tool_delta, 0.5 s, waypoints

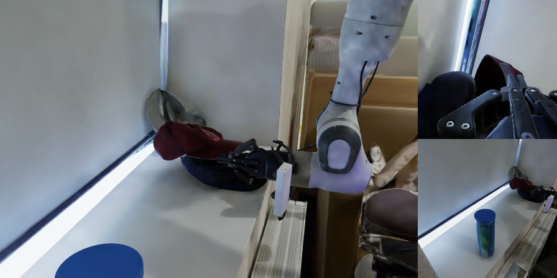R 37 315 837, -96 -3 28, -4 -97 -24, 3. Camera 420, 0 30 95, 100 0 0

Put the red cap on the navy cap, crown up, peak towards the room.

R491500451491507498497
